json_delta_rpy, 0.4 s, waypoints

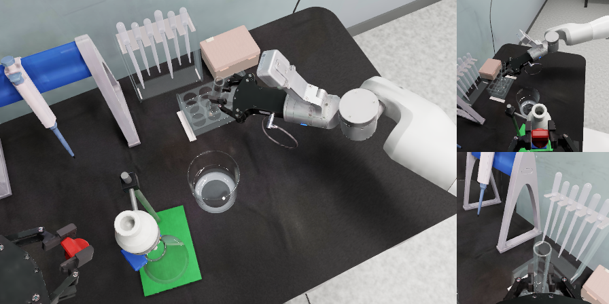R 613 -124 149, 67 70 -26, 74 -65 15, 17. L 381 133 369, 30 -81 -50, -94 -34 0, 23. Camera 259 12 765, 36 -16 -92, -40 -91 0

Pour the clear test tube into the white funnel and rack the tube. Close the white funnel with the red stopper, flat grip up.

{"right": {"position": {"x": -0.2, "y": 0.1, "z": -8.2}, "rotation": {"roll": 0.0, "pitch": -0.9, "yaw": -0.2}, "grip": 0.71}, "left": {"position": {"x": 2.7, "y": -10.5, "z": 0.2}, "rotation": {"roll": -0.2, "pitch": -0.1, "yaw": -0.3}, "grip": 0.00}}
